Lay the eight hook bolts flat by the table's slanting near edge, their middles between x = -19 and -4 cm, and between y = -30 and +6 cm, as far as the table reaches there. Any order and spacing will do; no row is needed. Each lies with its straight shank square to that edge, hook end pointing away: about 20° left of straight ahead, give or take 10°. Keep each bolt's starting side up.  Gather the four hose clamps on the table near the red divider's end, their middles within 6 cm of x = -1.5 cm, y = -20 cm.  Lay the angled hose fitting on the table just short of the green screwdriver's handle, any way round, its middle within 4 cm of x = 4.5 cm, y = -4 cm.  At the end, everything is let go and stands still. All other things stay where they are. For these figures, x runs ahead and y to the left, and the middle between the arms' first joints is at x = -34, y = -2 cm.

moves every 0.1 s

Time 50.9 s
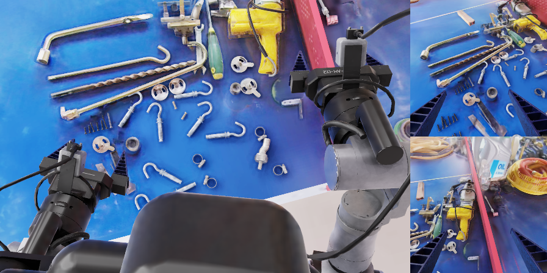C581 R556723324494556582600500507103e559721219 L447756285520557580597500476104e421695168

R495506489492500499460 L495499506495500501460
R490513479484500498460 L490499512490499502460
R487511477482499498460e518492528 L488493521492499502460
R487512476482499498468e531487529 L488494523494500501470e477523533
R489514476481498497481 L488495524494500502482e473522540
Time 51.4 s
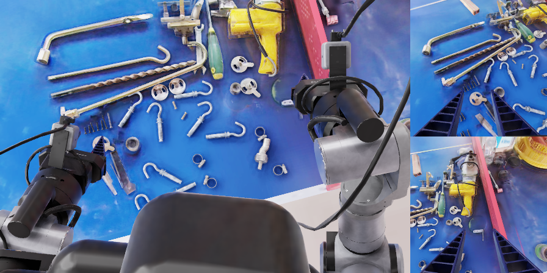C581 R550730313494577563600502507043e568716230 L442756291517569570597499478044e415704180

R488514475481498497493 L489496524492500503494
R494516473480499494500 L493495522490500502500
R492516474480499495500e534451537 L493494519489499503500
R490517476481498496500 L495494511488499503500
R490517478482498496500 L498494505487499503500
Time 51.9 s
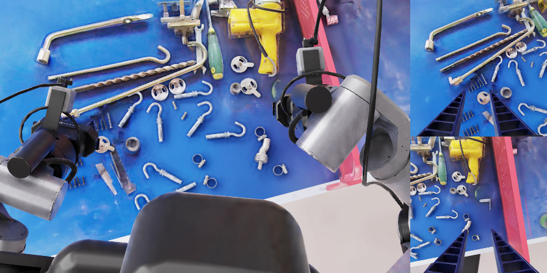C581 R544738300497595532600500509040e592695246 L438755298512584554598500479041e408714205

R489522478482497497500e496483522 L498495496487499503500
R490525481482496497500 L499495490487500502500
R489528485485495497500 L497496491486499502500
R488530488487494497500 L495495495486499503500e481490543
R490533493490493498500e491495512 L494495500487499503500e458471550
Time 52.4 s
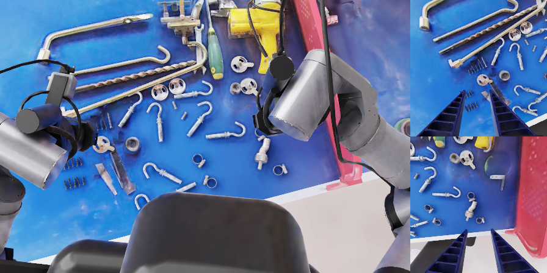C581 R537752292499600505598500518040e586693254 L437753293507595530598499482041e403712226

R490534498493492499500e494491512 L491496502486500503500
R495534503497491498500 L490497506486500503500
R493534505498490499500 L491496509486499503500e480464546
R494531506499491499500 L491497508487499503500e486467540
R496526506500494499500e493498506 L492497508490500503500
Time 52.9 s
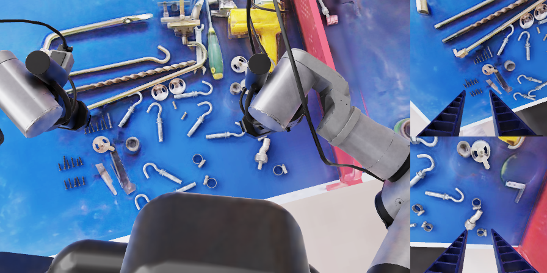C581 R533768294500600500594500534040e581693258 L433751296501600506599500483041e391696248

R496521504500495500500e495496506 L495498505491500502500
R500511503500496499500 L497499503495500501500e496484515
R499509502500497499500 L497499502
R498510503500497500500
R498511502500497500500 Le493486504
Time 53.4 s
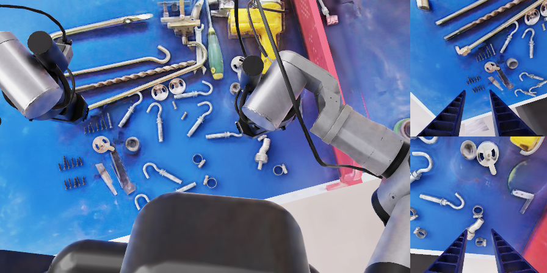C581 R532774296500600500592500540040e579693259 L432751297500600500599500483041e390691253

R499509502 Le490481505
R498508501500498500500
R499507501
R499507501500498500500 Le494486504
R499507501 Le493481506
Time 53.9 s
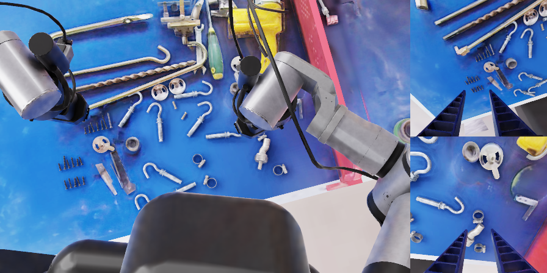C581 R532778297500600500590500543040e578694260 L432751297500600500599500483041e387684255

R499507500
R500504500
R500502499
Le498491503
Le498491503
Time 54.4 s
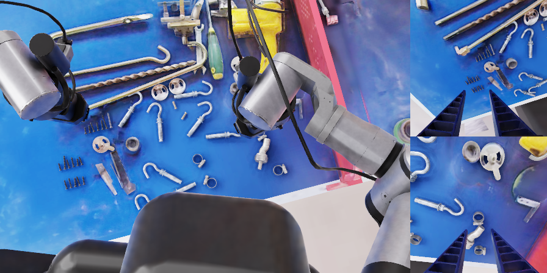C581 R532779297500600500590500543040e577694259 L432751297500600500599500483041e385680256

hold
hold
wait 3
R501500490500507500507
R501499480500514500507
R501498485499509500500
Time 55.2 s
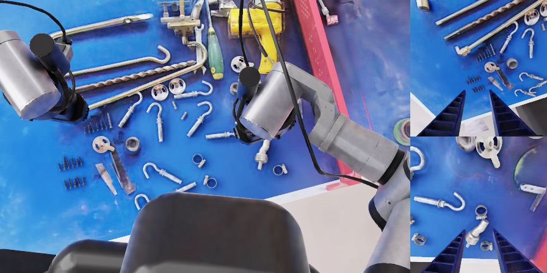C581 R532779292500600500594500533046e579696257 L432751297500600500599500483041e385680256

R500498488500509500500
R501498487500514500500
R501499488500510500500
R501498492500510500500
R501498491500512500500
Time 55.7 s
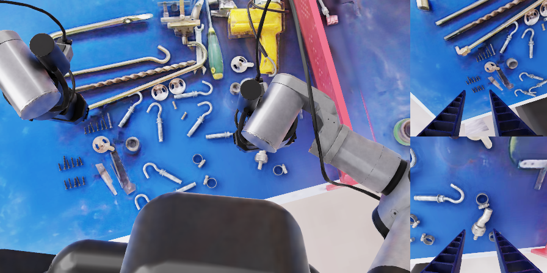C581 R531779286500600500599500513046e581698253 L432751297500600500599500483041e385680256

R502499492500510500500
R501499494500510500500
R501499495500511500500
R501499495500511500500e506497498
R501499497500507500500e505495501
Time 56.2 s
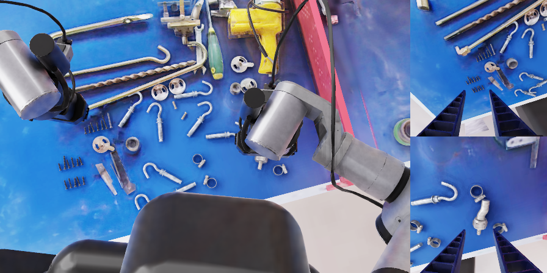C581 R532779283500600500600500494046e583699251 L432751297500600500599500483041e385680256

R501498497500509500500
R500498496500514500500
R501499497500510500500
R501499499501503500500
hold
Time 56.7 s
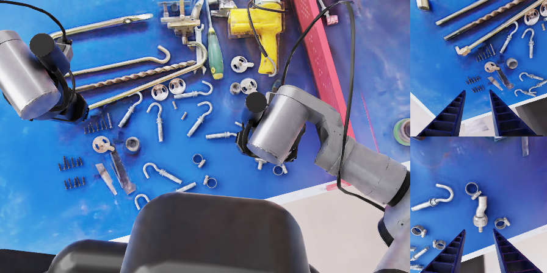C581 R531779281500600500598500480046e584699249 L432751297500600500599500483041e385680256

hold
hold
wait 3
R501510500
R502520500
R501522497
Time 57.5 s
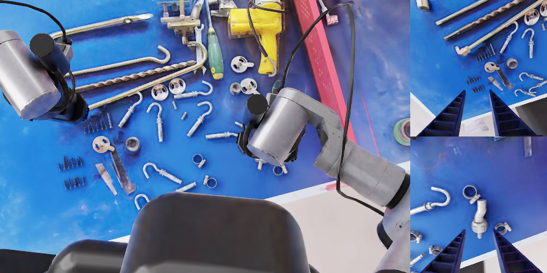C581 R532783282500600501598500480046e584700248 L432751297500600500599500483040e385680256

R500519498499501500500
R499513499
R500509499
R500505499500500500460
R500503499500500500460
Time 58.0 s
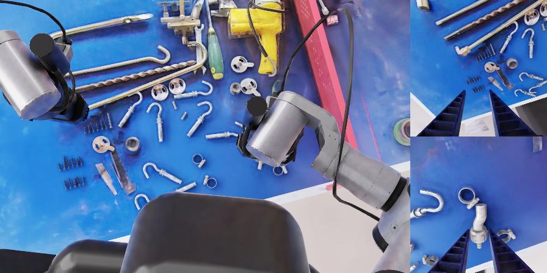C581 R532788282500600500598500479030e582702247 L432751297500600500599500483040e385680256

R499501499499500500467
R499501499499500500474
R499493499500500500473
R499485499500500500473
R499474501
